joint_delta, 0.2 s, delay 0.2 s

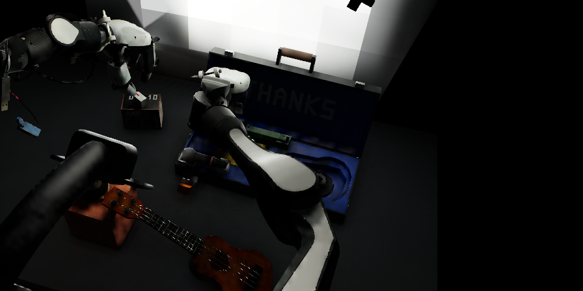R joints -14 -119 119 108 36 -152, 607 65 65, 11 67 -74, 98 -19 -2, 16, tips -48 -92 64, -48 -49 69, -30 -74 2, -42 -74 -12, -52 -71 -29. L joints 26 -69 107 128 -18 -74, 594 220 128, -15 -34 -93, 97 -22 -7, 30, tips 10 -98 78, 11 -41 79, 18 -73 14, 36 -72 5, 55 -70 -2. Camera -148 -204 938, 60 20 -77, 31 -95 0

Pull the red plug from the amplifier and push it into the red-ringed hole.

R493490520503486499484t500500500i500500500 L500500500500500500506t500501500i500499500
